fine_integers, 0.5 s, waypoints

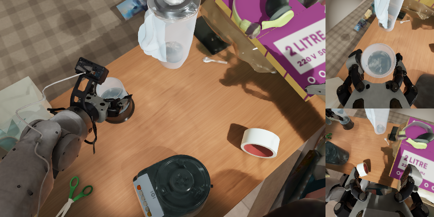R 355 -444 257, 73 33 -60, 40 -92 -2, 120. L 603 -37 136, 47 -73 -50, -83 -56 4, 82. Camera 205 45 847, 37 -21 -90, -50 -87 0
35513,-44351,25675,-25918,-5284,-12899,12020,60258,-3665,13562,20944,-10875,11821,8193

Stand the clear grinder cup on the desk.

35513,-44351,25674,-25919,-5284,-12899,12020,65168,-1238,10620,21843,-10170,12595,4066
